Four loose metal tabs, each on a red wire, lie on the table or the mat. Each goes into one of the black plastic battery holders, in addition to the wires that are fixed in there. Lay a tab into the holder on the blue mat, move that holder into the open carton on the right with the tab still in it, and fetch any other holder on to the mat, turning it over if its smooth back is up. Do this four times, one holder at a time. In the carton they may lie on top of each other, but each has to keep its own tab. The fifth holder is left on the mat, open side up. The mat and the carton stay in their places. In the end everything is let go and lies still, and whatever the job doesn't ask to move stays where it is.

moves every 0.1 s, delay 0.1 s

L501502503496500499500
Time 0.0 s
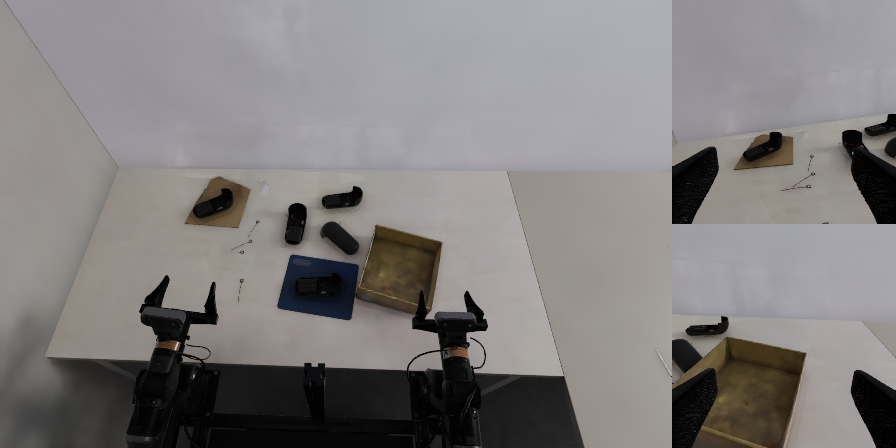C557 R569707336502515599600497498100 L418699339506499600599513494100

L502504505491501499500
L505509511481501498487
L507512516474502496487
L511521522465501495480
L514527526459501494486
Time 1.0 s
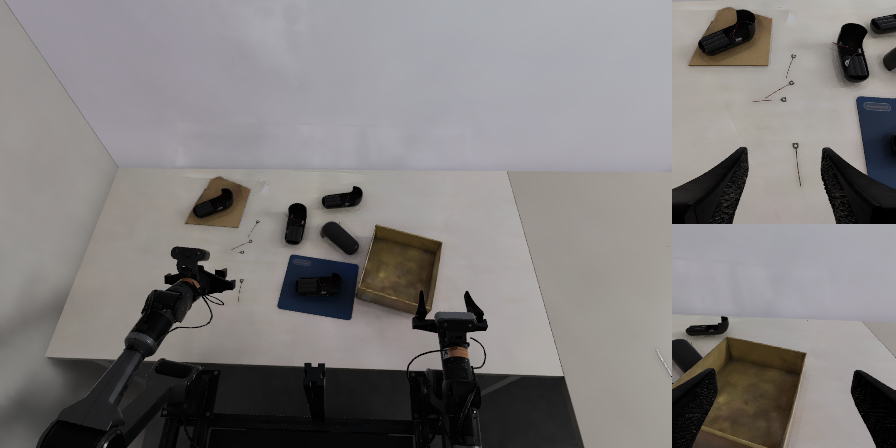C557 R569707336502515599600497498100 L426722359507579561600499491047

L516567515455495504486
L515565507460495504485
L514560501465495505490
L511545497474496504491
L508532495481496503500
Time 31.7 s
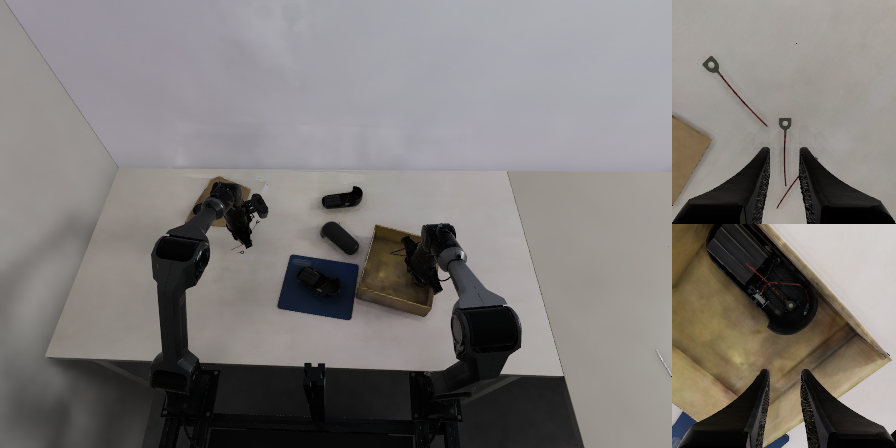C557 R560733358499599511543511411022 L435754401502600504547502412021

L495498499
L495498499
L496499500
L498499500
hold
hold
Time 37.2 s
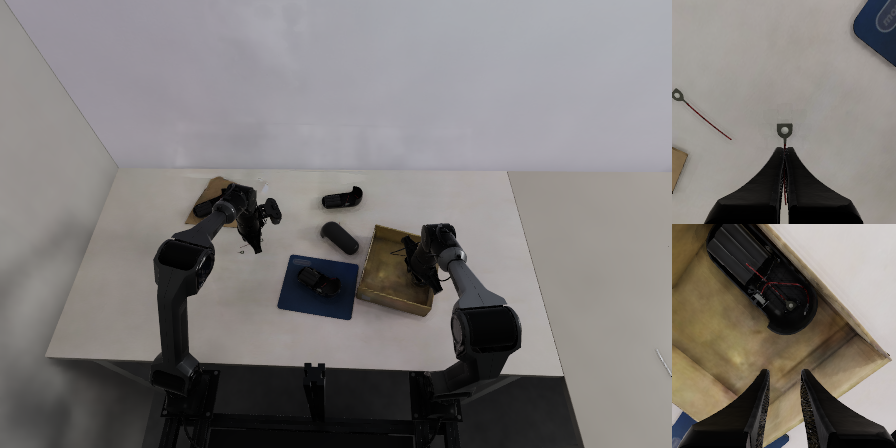C557 R560733358499599511543511411022 L450748391500600503532502405000

L563496461499533502500
L564496460499534502500
L563496459500534502500
L563497460501534502500
L558496464502531501500
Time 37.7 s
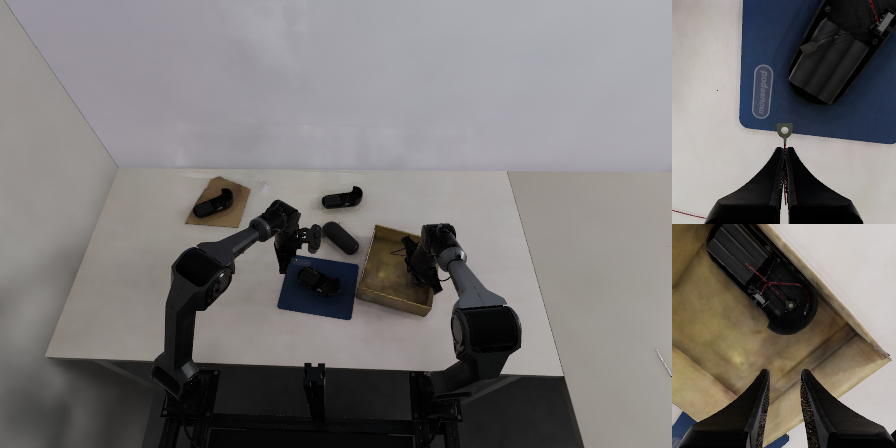C557 R560733358499599511543511411022 L479746373500600503484503401000

L554496468503529500500
L546498474502524500500
L540502477502521500500
L531513482499516502500
L524522485498513504500
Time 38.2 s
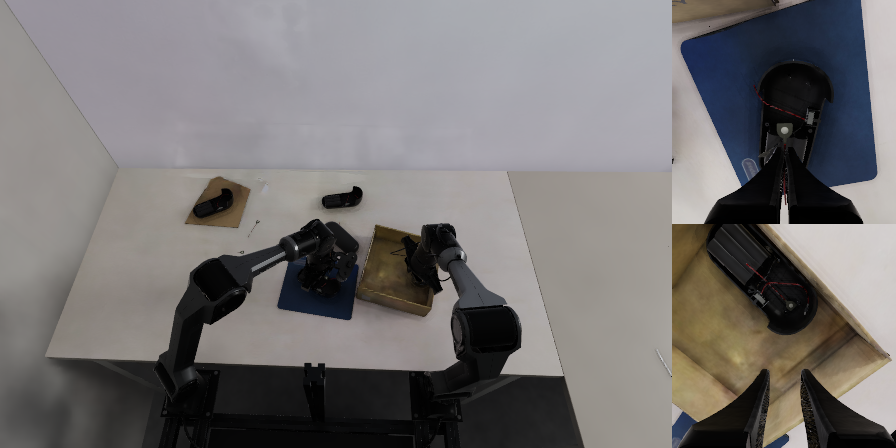C557 R560733358499599511543511411022 L499743361503600507453507412000

L513527491497508505500
L504527495497505504500
L500523499498502503500
L499519501
L500514501
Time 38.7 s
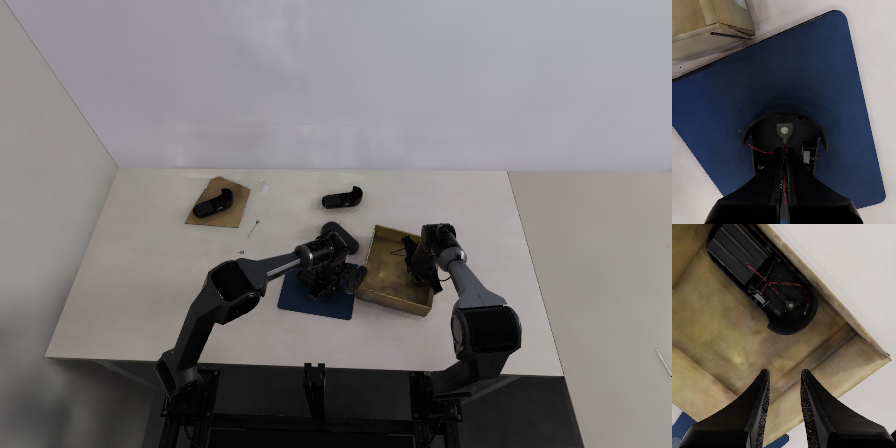C557 R560733358499599511543511411022 L502751358498600503447502415000

L500511501
L499509500
L499508500
L499508500
L499508500
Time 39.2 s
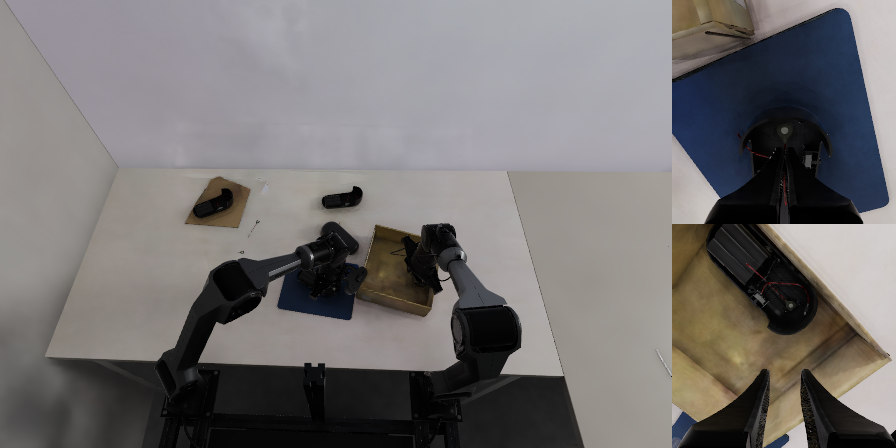C557 R560733358499599511543511411022 L502752358499600504447502415000

L499507500
L499505500
L499502500
hold
hold
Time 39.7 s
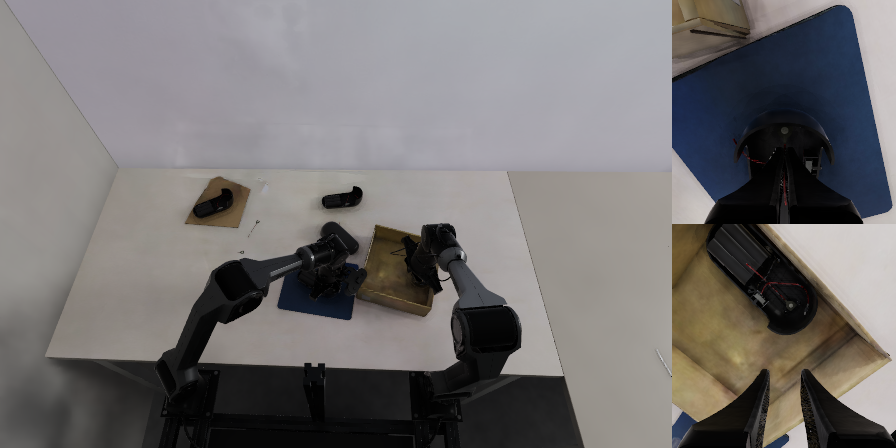C557 R560733358499599511543511411022 L502754358498600503446502416000

hold
L500500501500500500514
L500499501500500500508
L500500501500500500509
L500500500500500500505
L500492501501499499500
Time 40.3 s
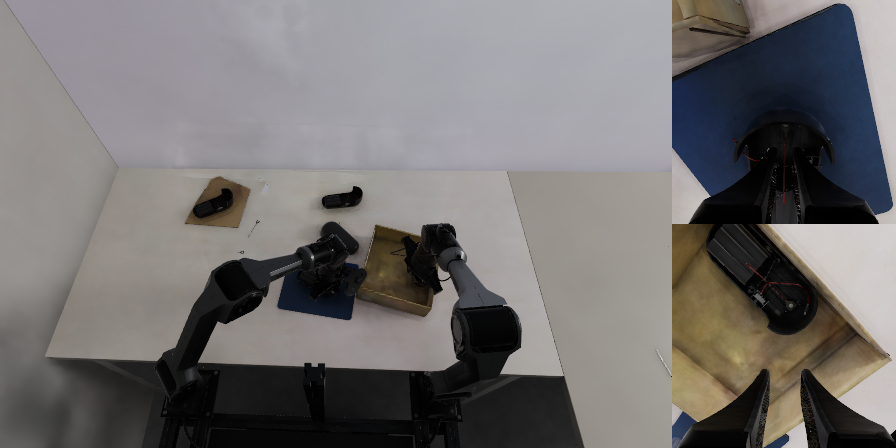C557 R560733358499599511543511411022 L502754358498600503446502416014

L499484502501498498500
L487479513502489498500
L477476524504479497500
R493500500499497500500 L464481534504469497500
R486501499499493500500 L456487539503462498500
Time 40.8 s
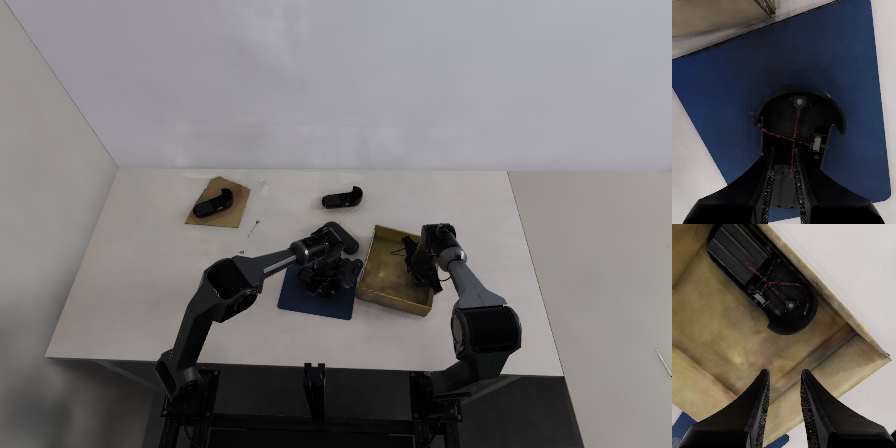C557 R560733358499599511543511411022 L497748365500600507461506408014

R470502498497484499500 L450492544504457497500
R457504496496477498500 L447493548505454496500
R443505494495470497500 L446493551506452495505
R434506493494465497500 L447492553507451494505
R430507493495464496500 L448491555509451493500
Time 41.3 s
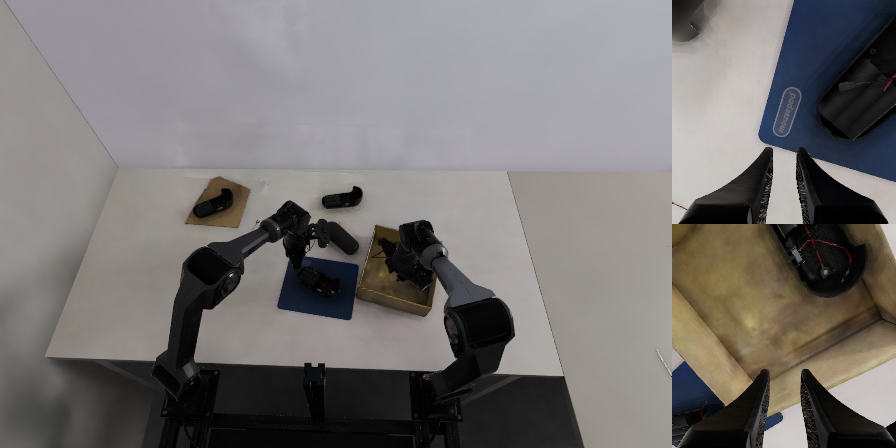C557 R542733359497600508569507428022 L473747387497599511524512404018

R429507493495464496500 L448492557510452493500
R437508493496469496500 L447495557511452492500
R444508493497472497500 L446495557511452492500
R454516494498478497500 L445495559512453491505
R461522495498481497500 L444494559513453490505
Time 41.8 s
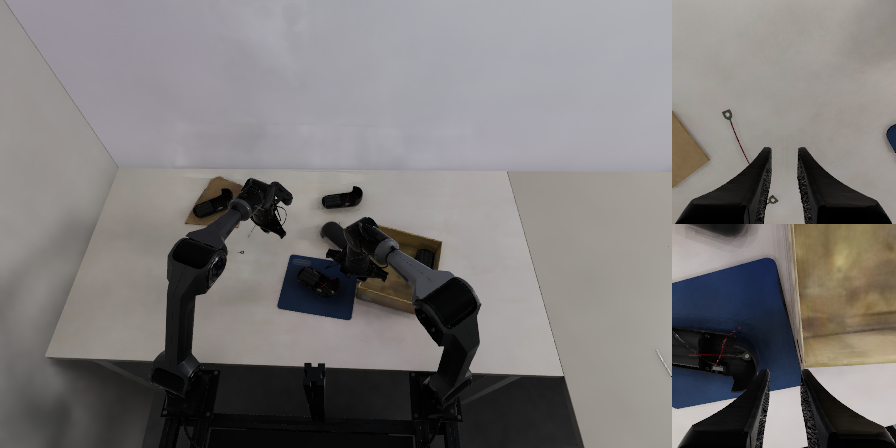C557 R515735358498600503593503464022 L447745411494597523580518443021

R476525496498488497500 L443494560515454489500
R488525498499493498500 L443494561516455489500
R495517500 L448494556516460489500
R498510500 L453493550516464489500
R499507497 L466493537513474492500
